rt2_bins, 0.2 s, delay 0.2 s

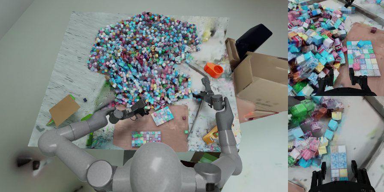R 551 -346 61, 54 18 -82, 31 -95 0, 55. L 410 36 125, 41 -71 -57, -87 -49 -1, 34. Camera 77 45 1252, 35 1 -94, 3 -100 0

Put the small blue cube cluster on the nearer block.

0 129 128 114 128 128 126 54 128 128 128 128 128 128 129
